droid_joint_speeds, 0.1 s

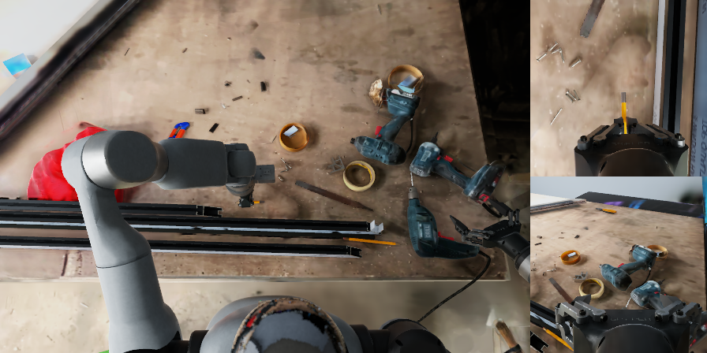R joints -143 48 111 120 55 -30 -48, 303 -472 267, 77 30 -56, 36 -93 0, 102. L joints 131 78 -61 -101 -88 29 19, 400 51 38, -1 -10 -99, -100 0 1, 6. Camera 54 29 1257, 33 -2 -94, -4 -100 1

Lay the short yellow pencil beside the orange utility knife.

[0.00, 0.00, 0.00, 0.00, 0.00, 0.00, 0.00, 0.00, -0.12, -0.35, 0.39, 0.27, 0.15, 0.01, 0.15, 1.00]
